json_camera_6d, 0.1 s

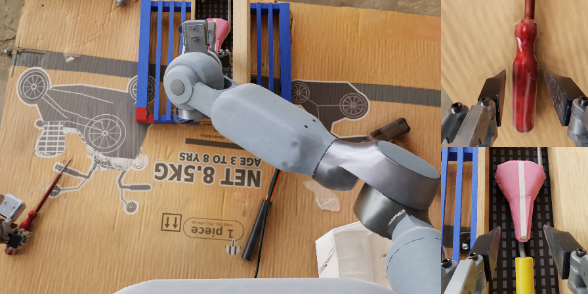R -20 -199 1149, 8 -31 95, 100 -2 -9, 45. L -436 184 1174, 6 12 99, 89 44 -11, 38. Camera 1219, 0 -25 -97
{"right": {"position": [-0.020, -0.199, 1.149], "rotation": [-0.047, -0.951, -0.305, 0.995, -0.019, -0.093], "gripper": 0.045}, "left": {"position": [-0.436, 0.184, 1.174], "rotation": [0.451, -0.889, 0.080, 0.891, 0.442, -0.108], "gripper": 0.038}}

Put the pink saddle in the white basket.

{"right": {"position": [-0.020, -0.203, 1.158], "rotation": [-0.047, -0.951, -0.306, 0.996, -0.019, -0.093], "gripper": 0.044}, "left": {"position": [-0.436, 0.184, 1.174], "rotation": [0.451, -0.889, 0.081, 0.891, 0.442, -0.108], "gripper": 0.038}}
